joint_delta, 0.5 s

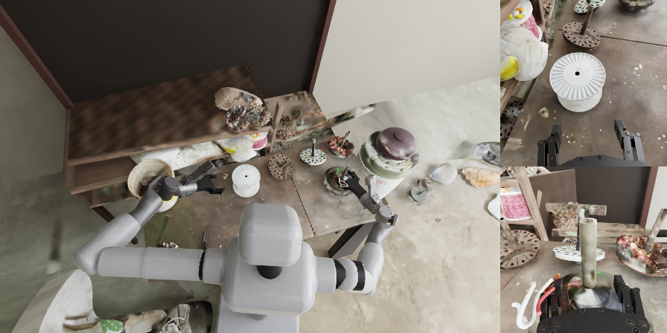R joints 7 29 16 -64 20 -5 60, 530 -360 105, 81 58 -10, 58 -81 0, 66. L joints -30 97 43 -122 -74 22 -26, 394 217 203, 47 -63 -62, -80 -61 0, 68. Camera -192 46 1324, 52 3 -85, 7 -100 1

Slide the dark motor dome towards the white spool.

R460498506453507510505454 L500500500500500500500501
